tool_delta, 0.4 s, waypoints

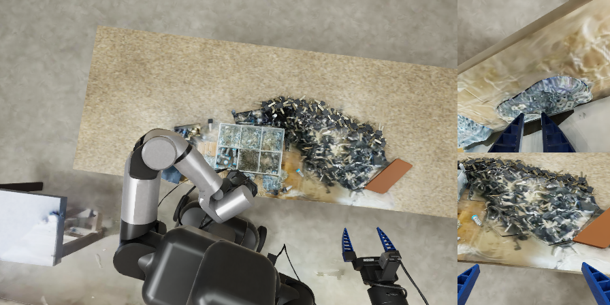R 428 861 -192, -3 57 82, 100 2 2, 102. L 62 1009 -14, 21 94 28, -80 0 60, 17. Camera 1034, 0 100 8, 100 0 0

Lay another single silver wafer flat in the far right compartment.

L502500505500500500501
